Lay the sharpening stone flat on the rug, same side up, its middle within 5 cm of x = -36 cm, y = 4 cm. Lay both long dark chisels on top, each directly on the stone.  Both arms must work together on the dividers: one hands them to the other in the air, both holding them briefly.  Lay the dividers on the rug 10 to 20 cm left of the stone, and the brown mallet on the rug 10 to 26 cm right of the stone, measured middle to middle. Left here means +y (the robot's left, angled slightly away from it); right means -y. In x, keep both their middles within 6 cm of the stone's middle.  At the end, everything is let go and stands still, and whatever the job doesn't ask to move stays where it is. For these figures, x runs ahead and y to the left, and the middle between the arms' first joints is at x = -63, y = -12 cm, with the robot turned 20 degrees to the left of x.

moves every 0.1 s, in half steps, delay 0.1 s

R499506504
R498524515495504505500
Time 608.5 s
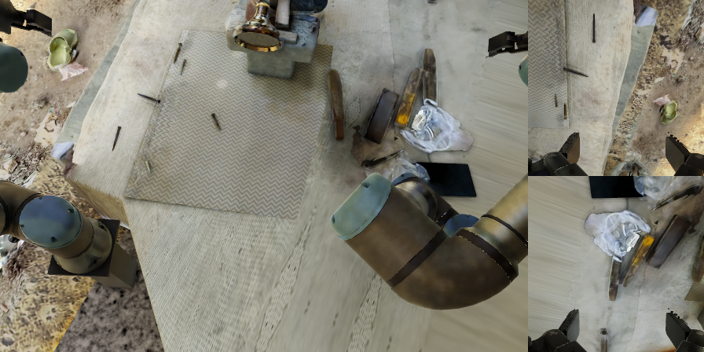C565 R639678408503588547400500506087 L371679425503588547400501505087

R492552531491506513500
R484580546487510518500
R473606558483512521500
R457628562479516522500
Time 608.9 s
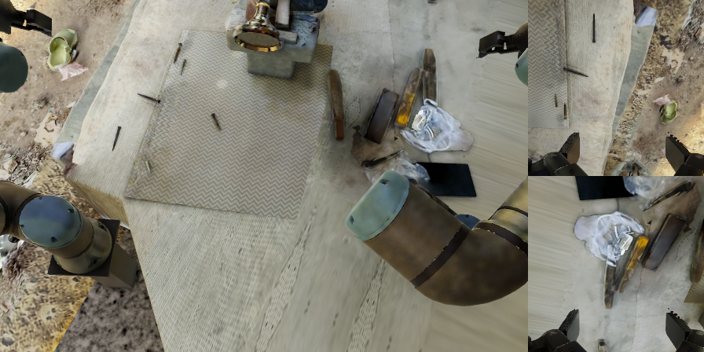C565 R636690416497592540401491512087 L371679425503588547400501505087

R441648563476518524500
R422662555472520520500
R409670545469520517500
R398672529468520513500
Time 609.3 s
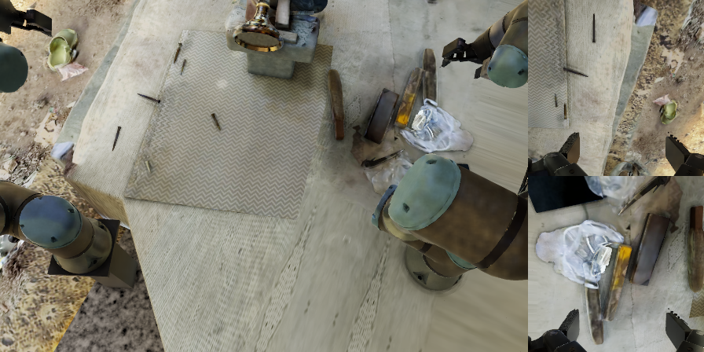C565 R623719426488596525405482526087 L371679425503588547400501505087

R393668512469520509500
R395656497470518504500
R404638484473516501500
R419614479479512500500
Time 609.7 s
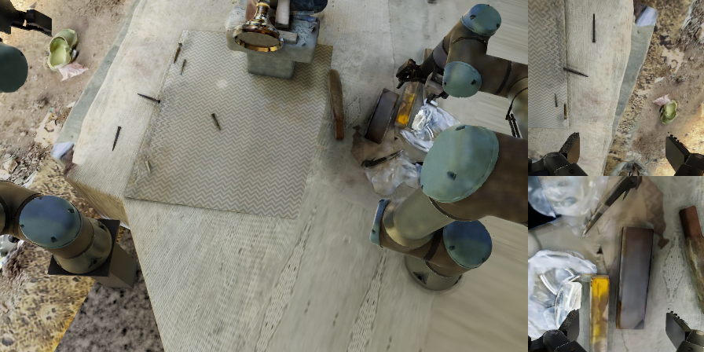C565 R604748427486599508410484540087 L371679425503588547400501505087

R438586478485510498500
R462554484491506498500
R483524492
R497506497
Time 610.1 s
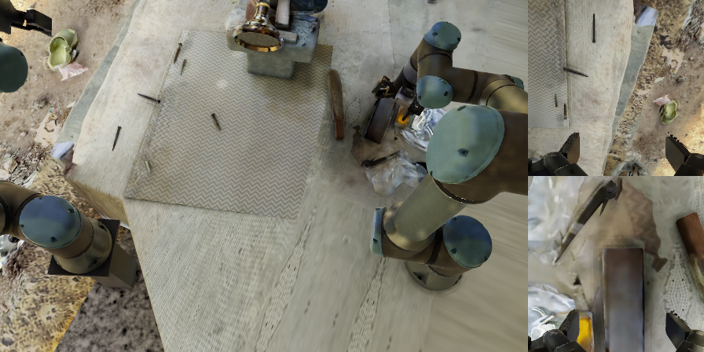C565 R596759424487599502412488545087 L371679425503588547400501505087

R498502501
hold
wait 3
R498510501500498500486
R494522502500498500486
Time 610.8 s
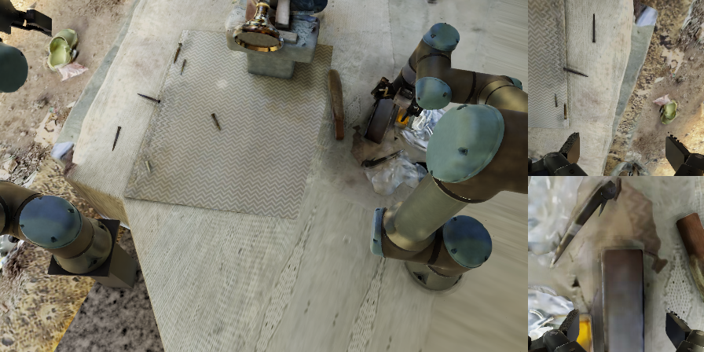C565 R596760424487599502412488545087 L371679425503588547400501505087

R492530502500496500487
R492532500
R494532500500496500500
R494532500
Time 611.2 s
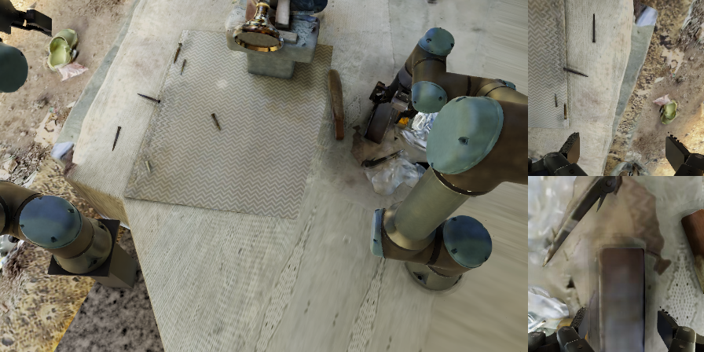C565 R594765424487599502411488544073 L371679425503588547400501505087

R494530502
R494530500
R496526499
R498522499
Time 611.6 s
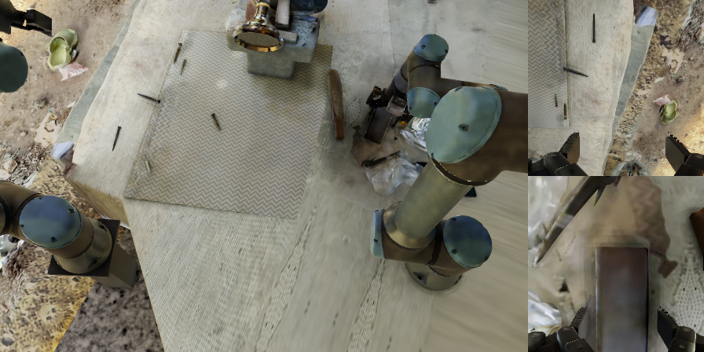C565 R593770425487599502410488543073 L371679425503588547400501505087

R498514499
R498512499
R499508498
R499506498
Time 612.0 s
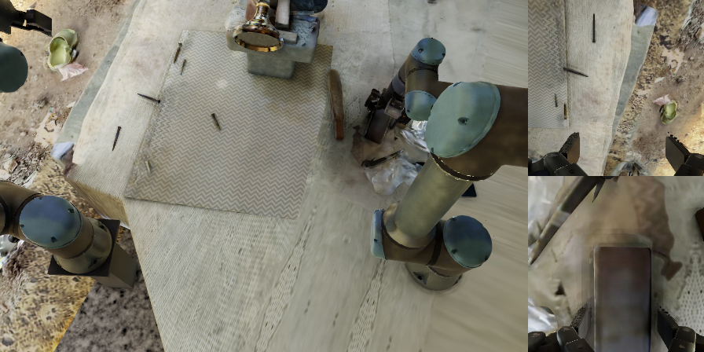C565 R593773425487599502410488543073 L371679425503588547400501505087

R499502498500498500460
R500502500500498500460
R500502500500498500460
R500502500500500500460
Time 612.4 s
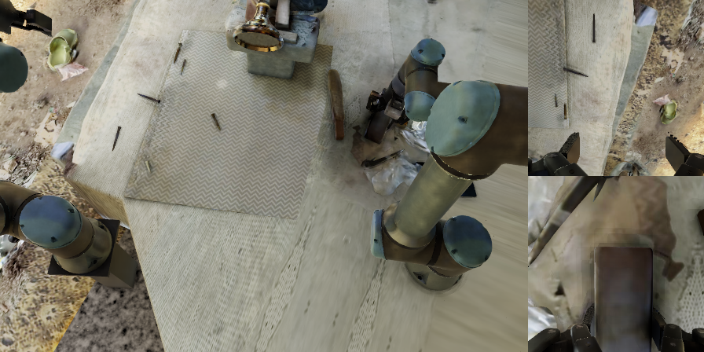C565 R593773425487599502410488542057 L371679425503588547400501505087

R499500498500500500460
R499500498500500500460
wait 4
R500492500
R500482500
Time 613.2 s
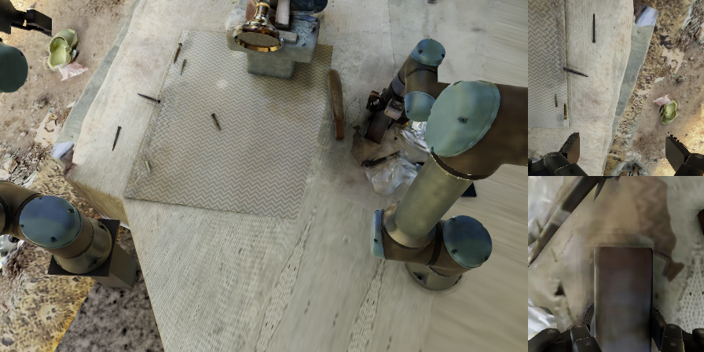C565 R593773424487599502410488542057 L371679425503588547400501505087

R501472502
R502468506
R502468506
R502468506
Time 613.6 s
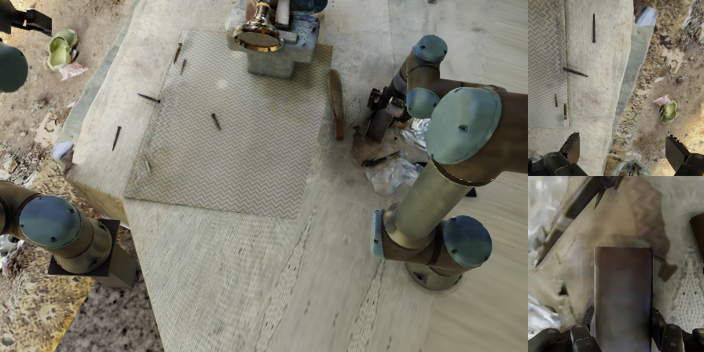C565 R593768424487599501410488542057 L371679425503588547400501505087

R502468506
R501468504
R501468504
R502468506
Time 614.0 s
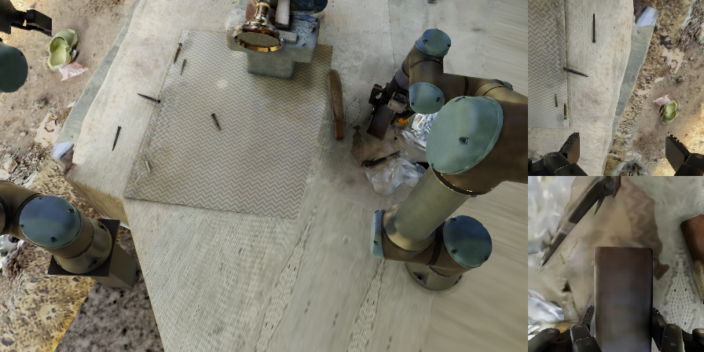C565 R593763424487599501410488542057 L371679425503588547400501505087

R502468506
R502468506
R501478504
R502488506
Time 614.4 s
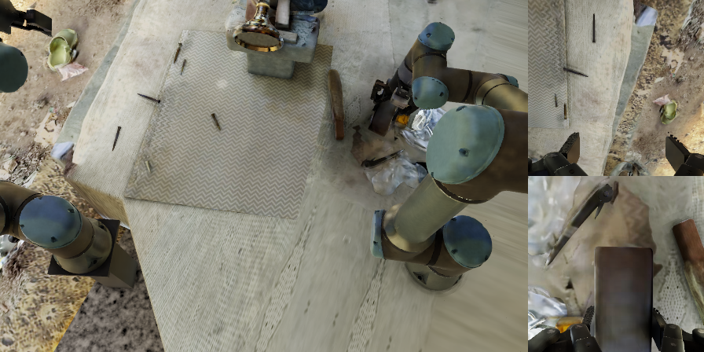C565 R593758424487599502410488542057 L371679425503588547400501505087

R501496504
R502496506
R502496506
R502496506
R501498504
R501498504
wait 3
R491498505
R465496510498498499490
R423494516497494497490
R380494517495490495490
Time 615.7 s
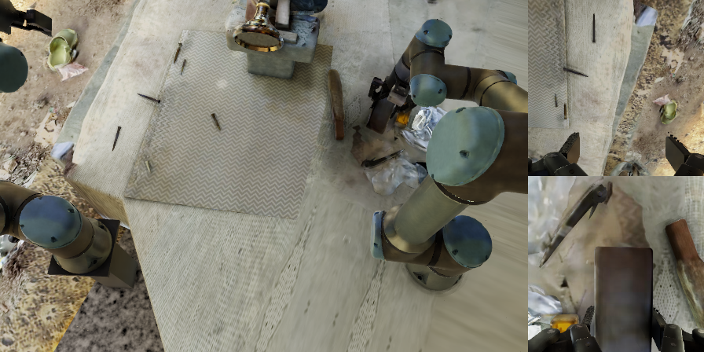C565 R587757426488599501409489541057 L371679425503588547400501505087

R342496514496488493490
R308498505496488493490
R282500485497486490490
R262502461497486490490
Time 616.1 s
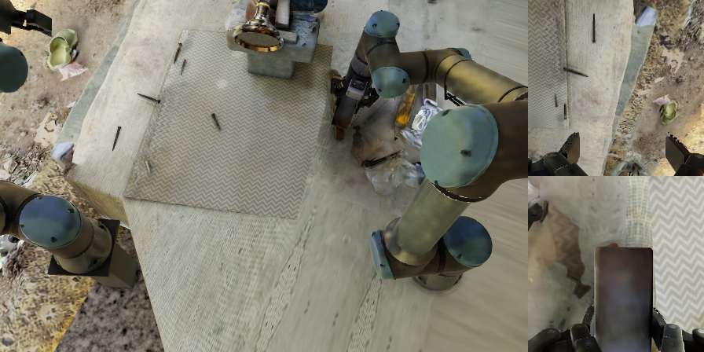C565 R554757427493600498406494534057 L371679425503588547400501505087

R255506434497484490490
R258510411500486492490
R274514394502486491490
R301514384504488493490
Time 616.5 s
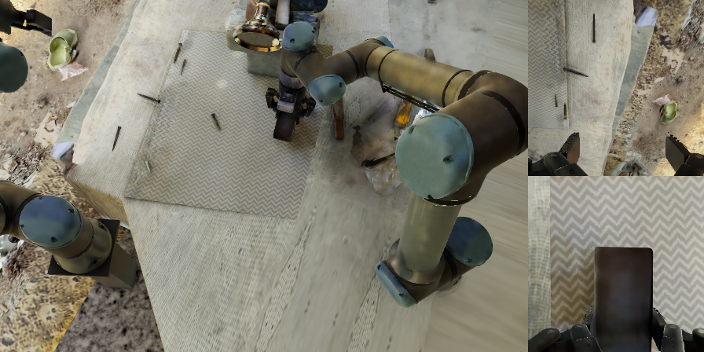C565 R511758413499600497403499525057 L371679425503588547400501505087

R335514387502490493490
R379510403501492496490
R426508438501494498490
R469502471
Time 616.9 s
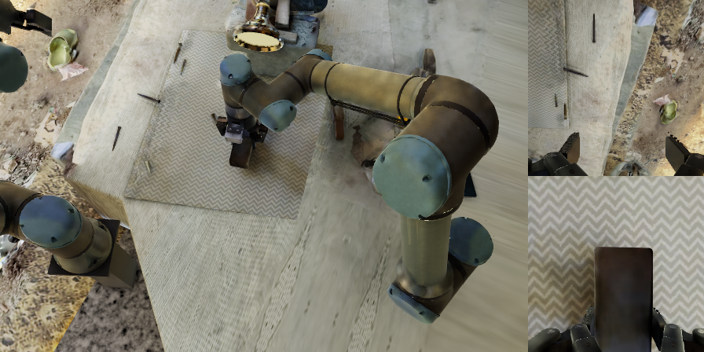C565 R486760395502600498402502519057 L371679425503588547400501505087

R492502494
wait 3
R501508502
R501516502
R500524500
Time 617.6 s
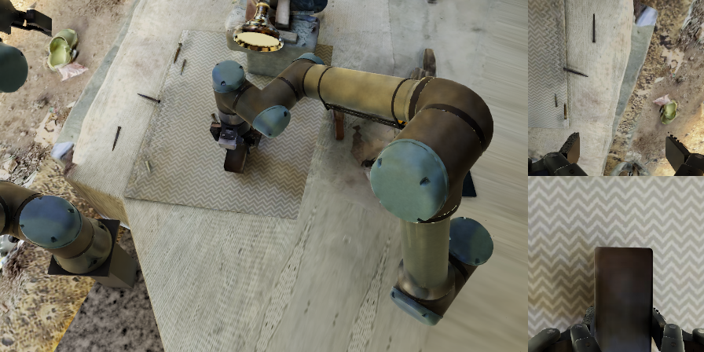C565 R485762394502600499402502519057 L371679425503588547400501505087

R502526499
R502526499
R502526499
R503524497
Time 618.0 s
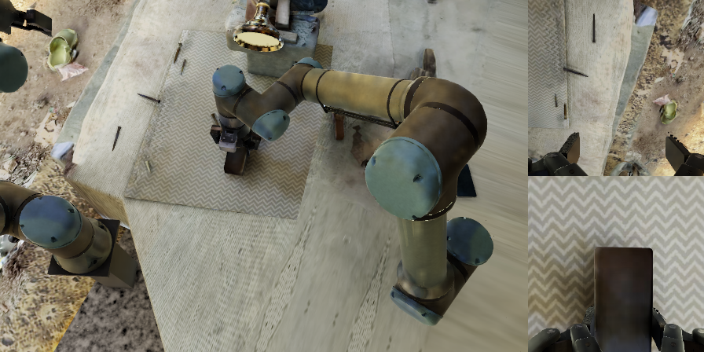C565 R485766394502600499402502519057 L371679425503588547400501505087

R503522497
R503516497
R502512499
R502508499
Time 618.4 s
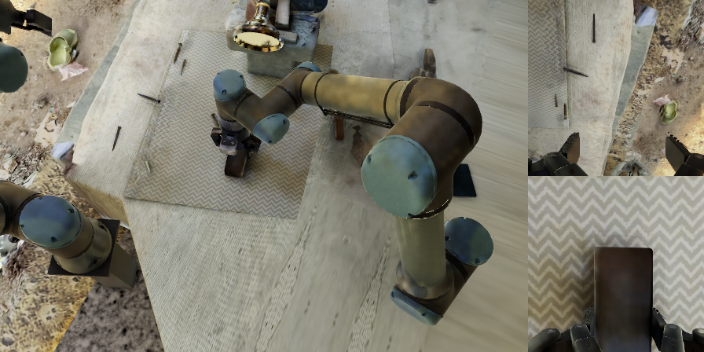C565 R485769394502600499402502519057 L371679425503588547400501505087

R502506499
R502504499499500498514
R501504498499500498513
R501502498499502498513
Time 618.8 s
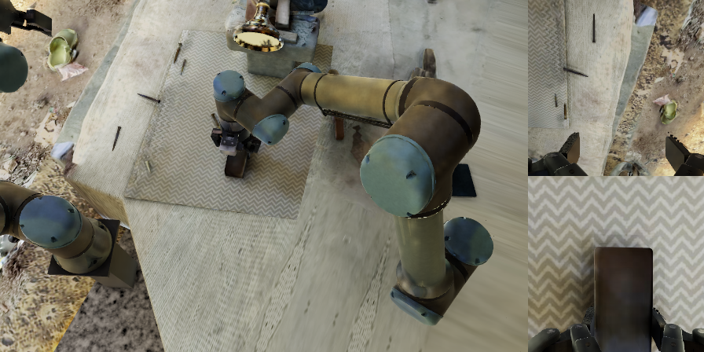C565 R485769394502600499402502519062 L371679425503588547400501505087

R501502498500500500508
hold
hold
R503502497
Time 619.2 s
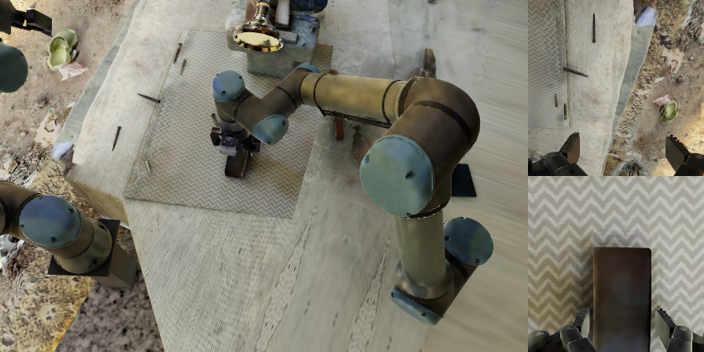C565 R485769394502600499402502519070 L371679425503588547400501505087

R503502497
hold
hold
hold
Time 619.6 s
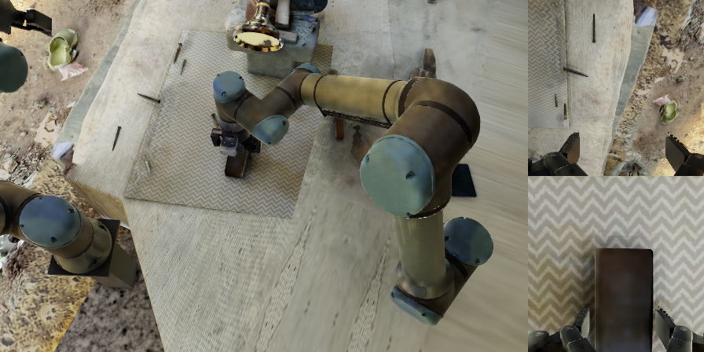C565 R485770394502600499402502519070 L371679425503588547400501505087

R500490500
R500478500
R500470500
R499468502
R499470502
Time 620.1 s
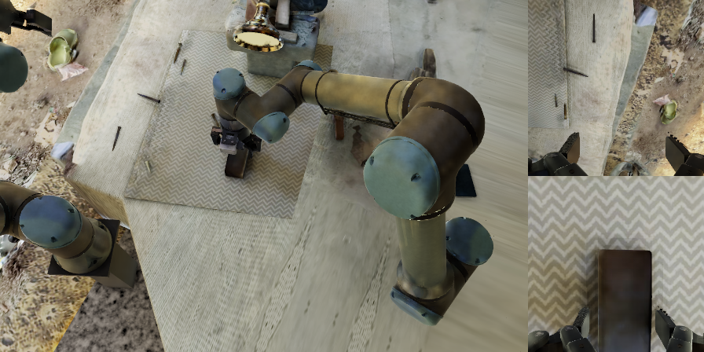C565 R485766394503600499402503519070 L371679425503588547400501505087

R497468503
R499470502
R499468502
R499480502
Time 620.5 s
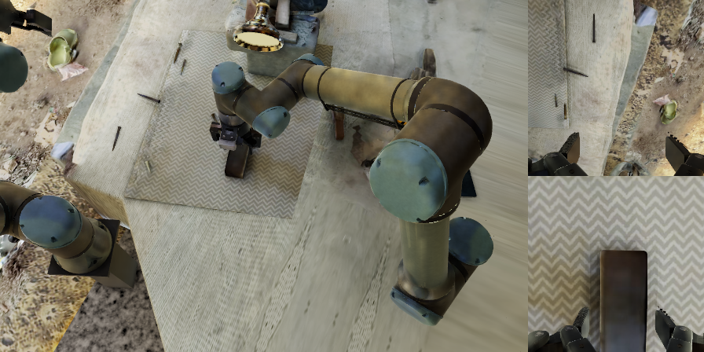C565 R485760394503600499402503519070 L371679425503588547400501505087

R497490503
hold
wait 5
R509500510
R535498534503498503500
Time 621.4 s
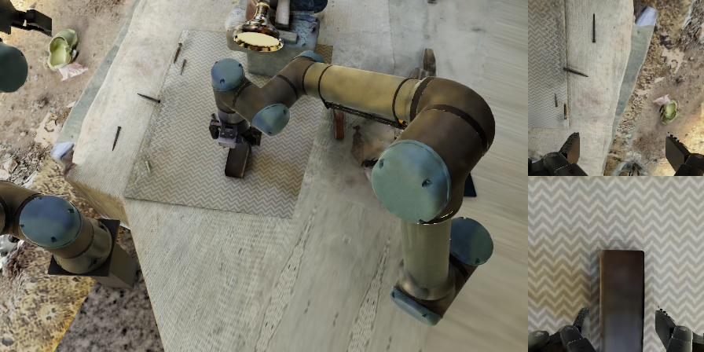C565 R485759394502600499402502519070 L371679425503588547400501505087

R573498567508492506500
R612496595513488509500
R646494610517484510500
R673494613521484509500
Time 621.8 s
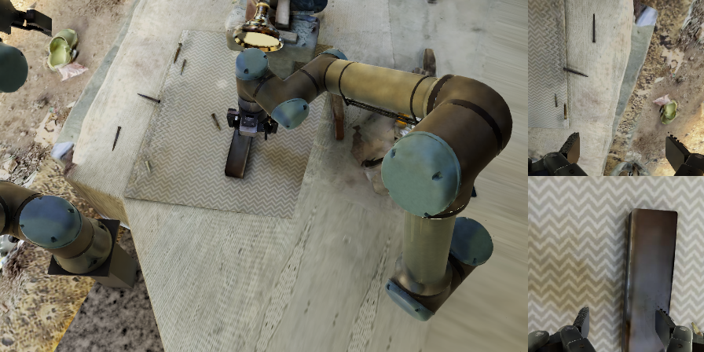C565 R502759410497600506401496512070 L371679425503588547400501505087

R691494602524482506500
R701494584525482501500
R697494565526482497500
R683496544525486493500
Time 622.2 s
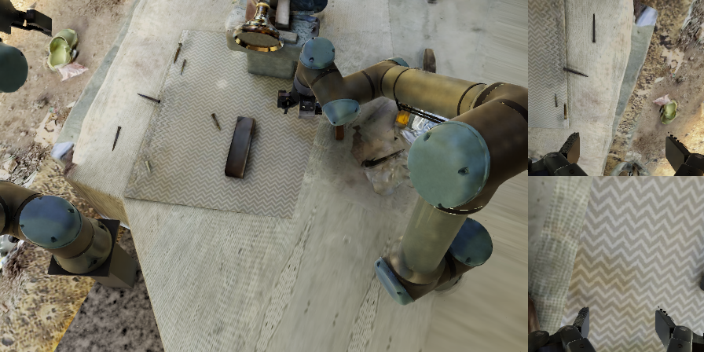C565 R538758426494598521400493500070 L371679425503588547400501505087

R655498527523488492500
R620498512517492493500
R576498503509494495500
R533498499
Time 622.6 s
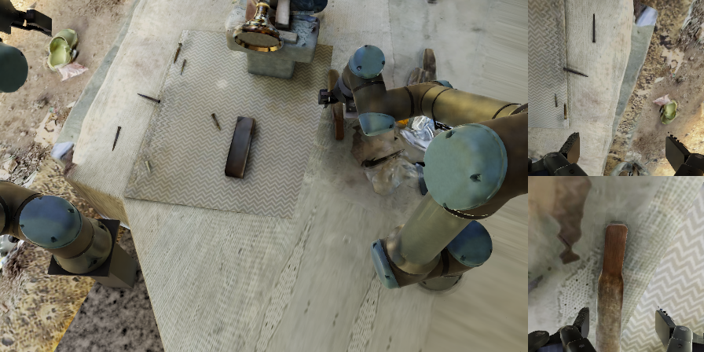C565 R561757430496595532400498494070 L371679425503588547400501505087

R508500498
hold
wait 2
R499510502
R498520507500504500500
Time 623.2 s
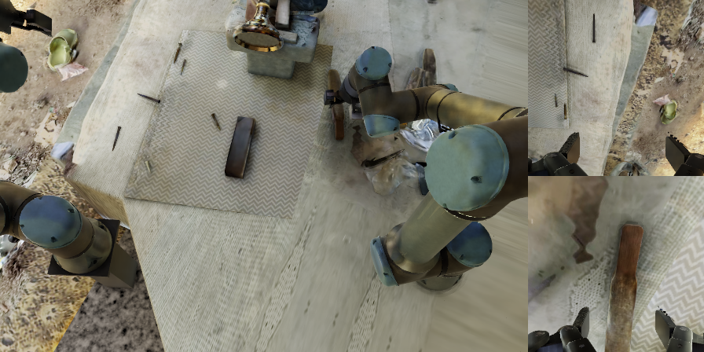C565 R562758430496595532400498493070 L371679425503588547400501505087

R496530509
R498530509499506498500
R498530509
R498530509500504500500
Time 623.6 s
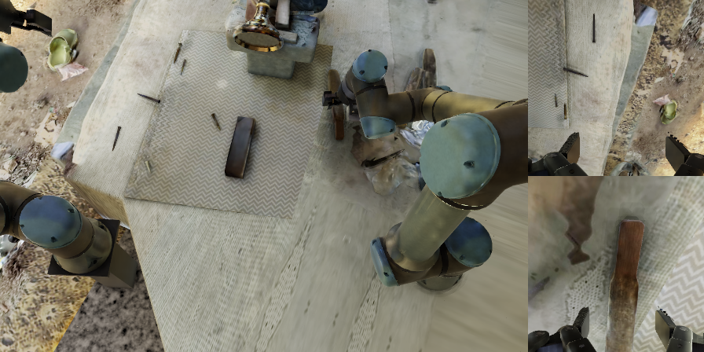C565 R562763432498595532400499496070 L371679425503588547400501505087

R497530511
R496530509
R500526506
R500520506
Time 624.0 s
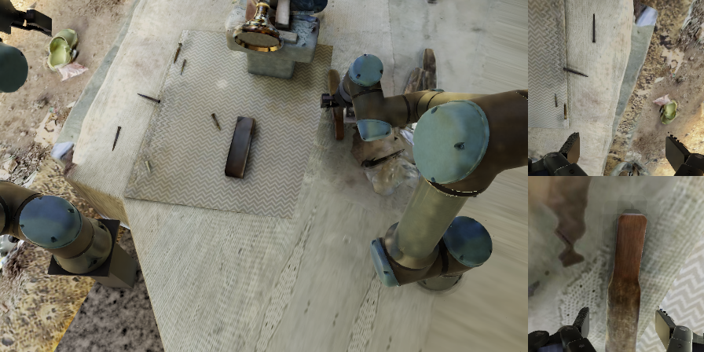C565 R561768434498595532400498497070 L371679425503588547400501505087

R501516504
R501512502
R501506502
R500506500
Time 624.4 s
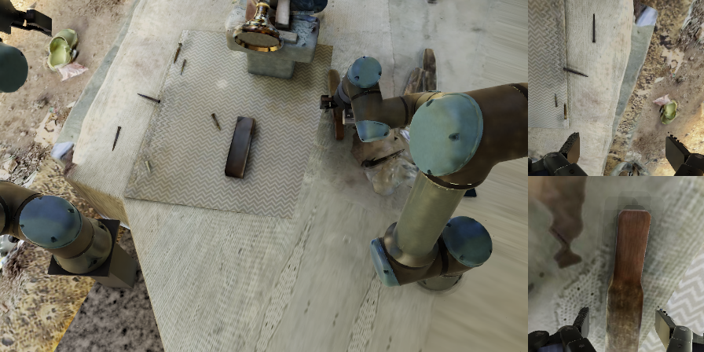C565 R561770434498595532400498497070 L371679425503588547400501505087

R500504500499502498460
R500502500500502500460
R500500500500500500460
R500500500500498500460
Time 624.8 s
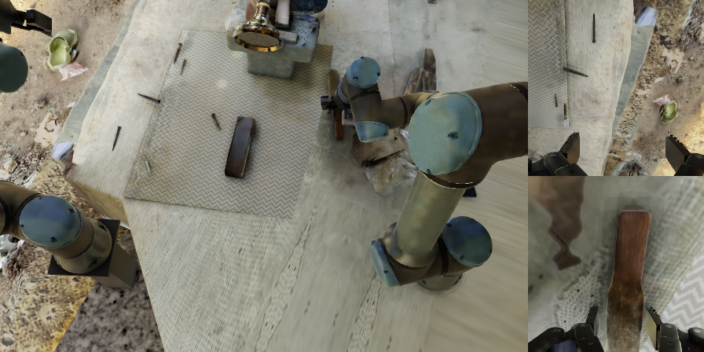C565 R561770435498595532400498498036 L371679425503588547400501505087

R500500500500500500464
R500500500500500500464
R500500500500500500464
hold
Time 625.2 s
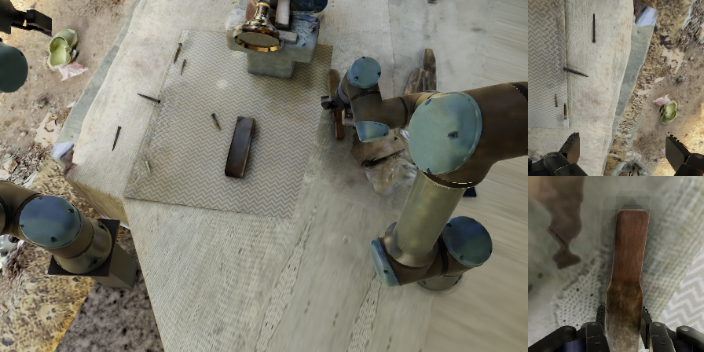C565 R561770435498595532400499497036 L371679425503588547400501505087

hold
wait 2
R501490496
R500478494
R502470491
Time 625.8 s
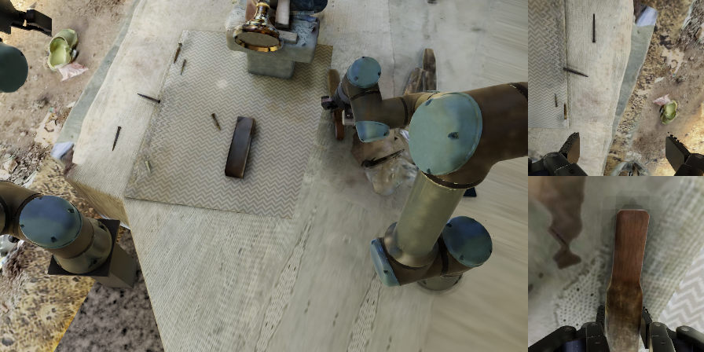C565 R561769434498595532400499497036 L371679425503588547400501505087

R500470494
R498468494
R499466496
R499468490
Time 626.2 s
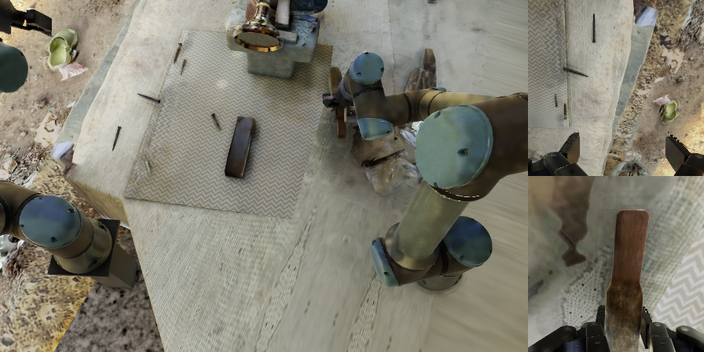C565 R561764432498595532400499497036 L371679425503588547400501505087

R500472485
R501474481
R500476479
R501482487
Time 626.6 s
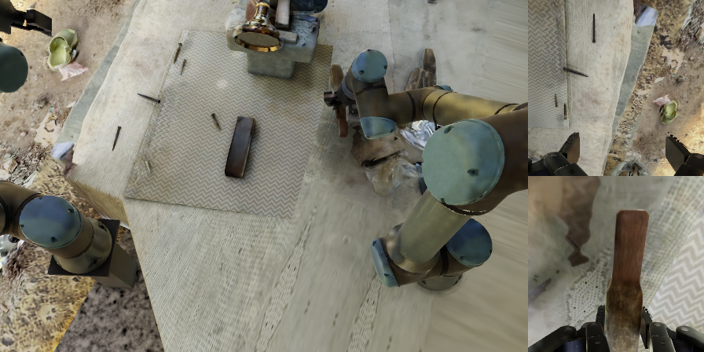C565 R562759430498595532400499497036 L371679425503588547400501505087

R498492494
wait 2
R493500496
R472502481498504499490
R440506459496508499490
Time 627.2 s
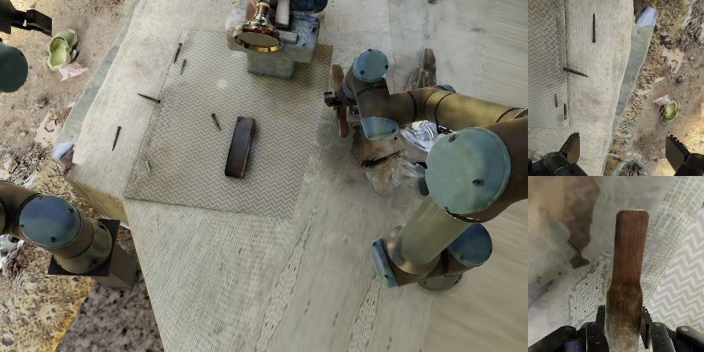C565 R560758428498595532400499498036 L371679425503588547400501505087

R412508438493512498490
R394510418495514497490
R387508401496514495490
R384508385498514494490
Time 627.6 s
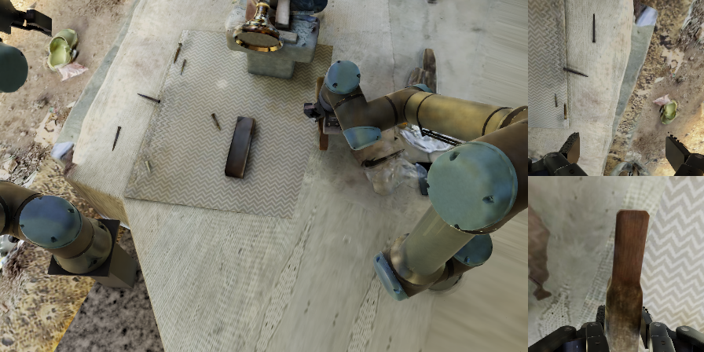C565 R542760414502596529400501506036 L371679425503588547400501505087

R391504379500514494490
R401502378503514495490
R417500384505514496490
R433500396505512496490
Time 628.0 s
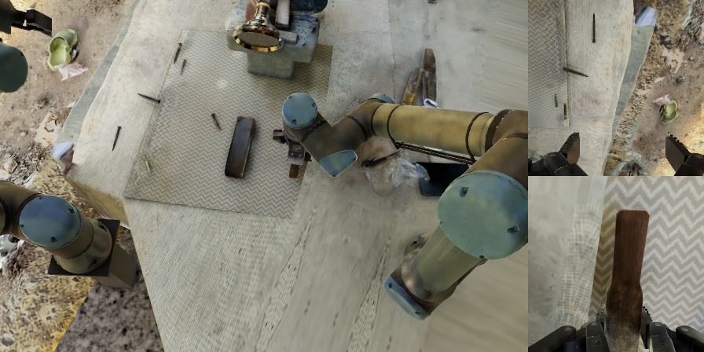C565 R524760392508595529401504515036 L371679425503588547400501505087

R452500420505508496490
R469498450504504499490
R486498479
R496498495
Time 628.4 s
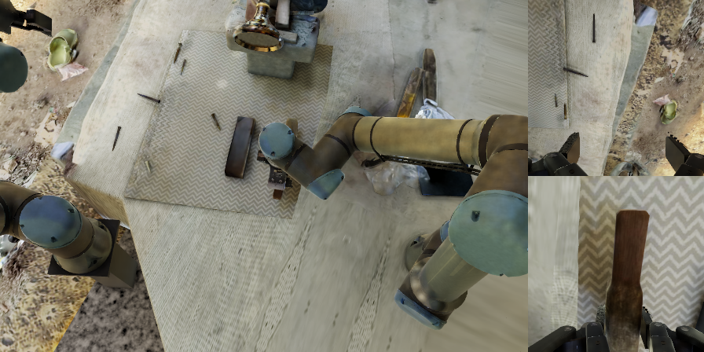C565 R517760381510594531402505519036 L371679425503588547400501505087

hold
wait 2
R500510500
R500520500
R500530500
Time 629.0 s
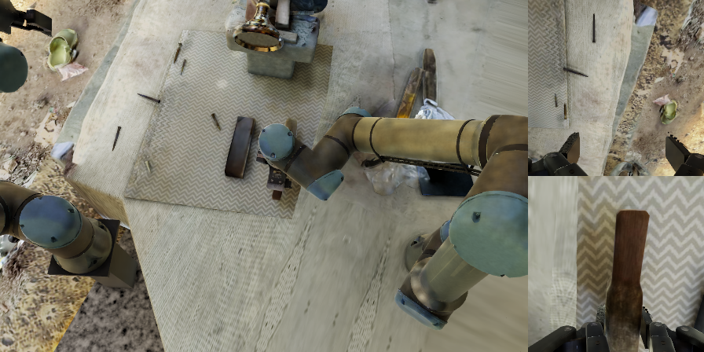C565 R517761381510594531402504519036 L371679425503588547400501505087

R500530500
R500526500
R502522499
R502516499
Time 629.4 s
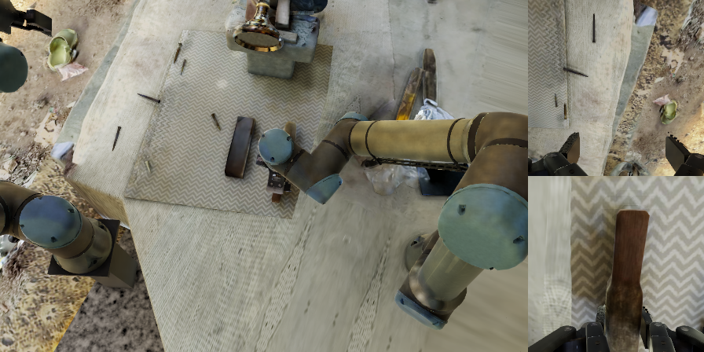C565 R517766381510594531402504519036 L371679425503588547400501505087

R502512499
R500508500
R502506499
R502504499499500498534
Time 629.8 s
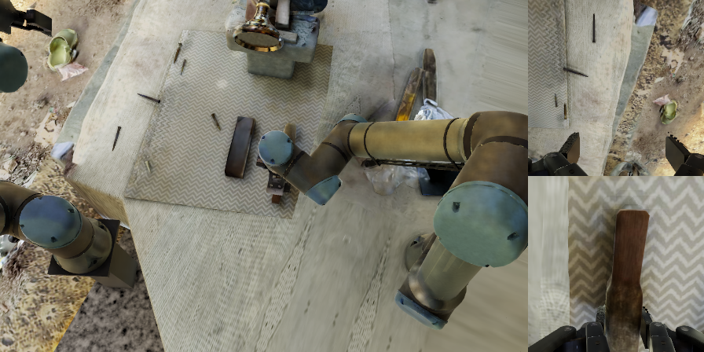C565 R517767381510594531402504519036 L371679425503588547400501505087

R501502498499500498534
R500502500500500500534
R498502501500500500526
R500502500500500500513
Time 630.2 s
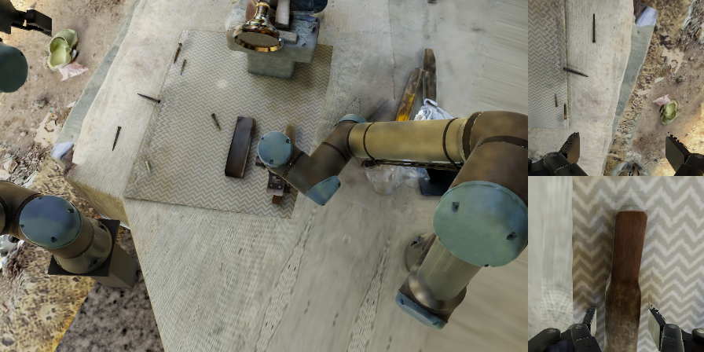C565 R517767381510594532402504519069 L371679425503588547400501505087

hold
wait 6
R500492500
R500482500
R500474500
